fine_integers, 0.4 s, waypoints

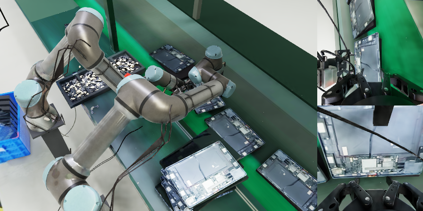R 883 -45 7, 26 -7 -96, 27 96 0, 87. L 728 6 30, 68 -20 -71, -68 20 -71, 57. Camera 34 -684 1096, 36 52 -77, 83 -56 1
88327,-4528,723,3959,28438,-482,8700,72832,609,3004,-15202,20346,-8412,5704

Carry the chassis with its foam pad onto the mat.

87818,-4241,539,3928,28482,-489,8704,72818,593,2989,-15190,20364,-8400,5708
